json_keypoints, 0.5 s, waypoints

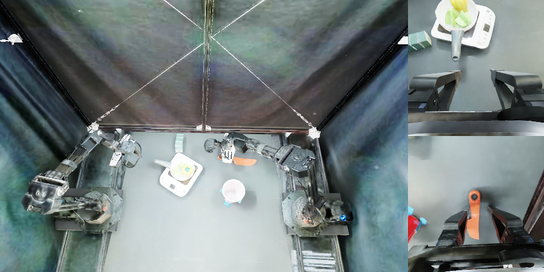R 284 -125 12, 1 2 -100, 99 -11 1, 45. L 198 299 140, -19 -60 -77, -96 29 1, 44. Camera -203 10 1237, 44 -1 -90, 2 -100 2
{"right": {"points": [282.8, -127.3, 132.4, 251.6, -121.2, 12.2, 316.4, -128.5, 12.7]}, "left": {"points": [220.6, 371.8, 232.5, 166.9, 308.5, 140.2, 228.1, 290.1, 139.3]}}

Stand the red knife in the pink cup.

{"right": {"points": [270.3, -131.4, 114.2, 258.3, -130.1, -5.6, 278.1, -132.3, -5.9]}, "left": {"points": [220.5, 371.6, 232.4, 166.0, 308.4, 140.1, 228.5, 289.7, 139.1]}}
